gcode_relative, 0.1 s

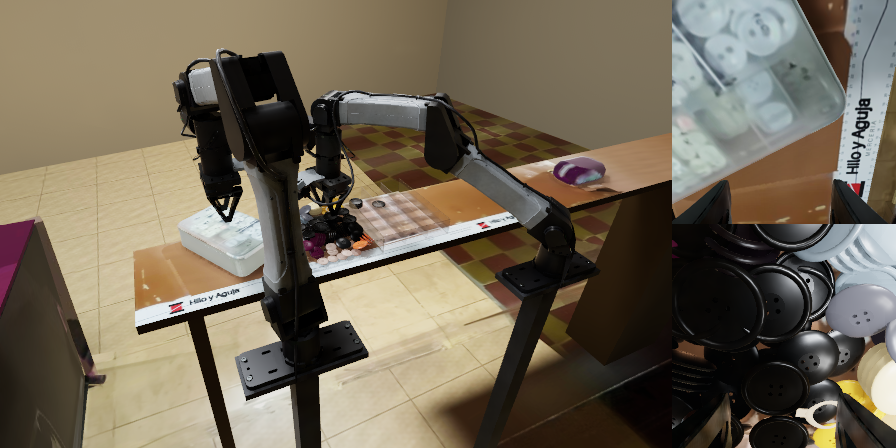R 360 80 60, 2 2 -100, 97 24 3, 50. L 301 327 142, -1 0 -100, -100 0 1, 47. Camera -449 403 578, 77 -33 -55, -39 -92 0

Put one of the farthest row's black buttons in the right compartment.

T1 G91 G1 X0.1 Y-0.3 Z-0.4 A-0.1 B0.1 C0.0 S49.8
T2 G91 G1 X0.0 Y0.0 Z0.0 A0.0 B0.0 C0.0 S48.3
